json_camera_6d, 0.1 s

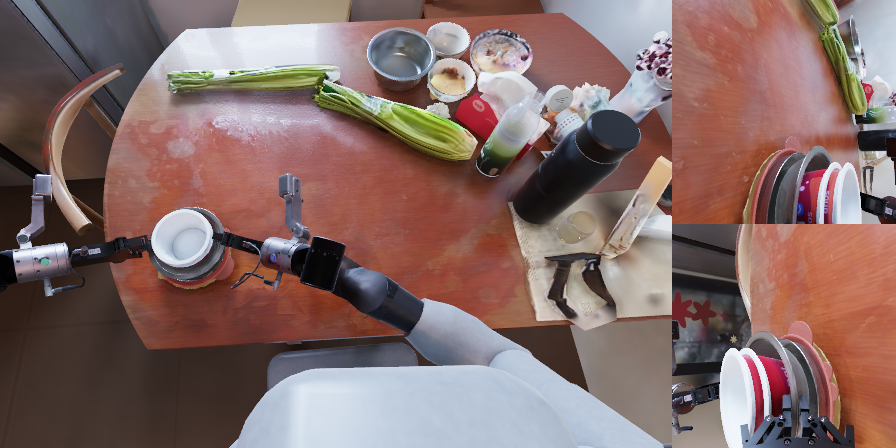R -226 30 794, -81 -15 57, 52 28 81, 7. L -369 43 788, 79 -14 59, 52 -35 -78, 7. Camera 822, 0 -37 -93
{"right": {"position": [-0.226, 0.030, 0.794], "rotation": [0.279, -0.949, 0.149, 0.523, 0.280, 0.805], "gripper": 0.007}, "left": {"position": [-0.369, 0.043, 0.788], "rotation": [-0.314, -0.927, 0.206, 0.523, -0.350, -0.777], "gripper": 0.007}}

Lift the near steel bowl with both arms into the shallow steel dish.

{"right": {"position": [-0.225, 0.033, 0.799], "rotation": [0.270, -0.951, 0.147, 0.529, 0.274, 0.803], "gripper": 0.020}, "left": {"position": [-0.369, 0.045, 0.793], "rotation": [-0.312, -0.927, 0.209, 0.531, -0.353, -0.770], "gripper": 0.019}}
